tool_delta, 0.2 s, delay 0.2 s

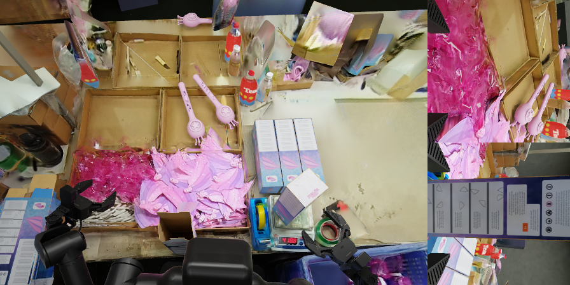R 354 1078 220, -59 11 80, 80 -4 59, 108. L -425 1154 361, 37 57 74, 91 -3 -42, 108. Camera 1282, 0 90 43, 100 -1 0

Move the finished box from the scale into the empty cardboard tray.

R490493546501500500500
